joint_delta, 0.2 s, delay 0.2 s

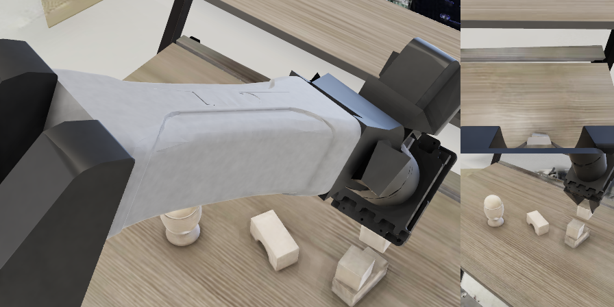R joints -10 88 59 -23 -6 -9, 364 -53 83, 62 0 -79, 1 -100 2, 26. Camera -12 -177 593, 50 45 -74, 66 -75 0

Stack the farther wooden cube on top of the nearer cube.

R491461495436484471492
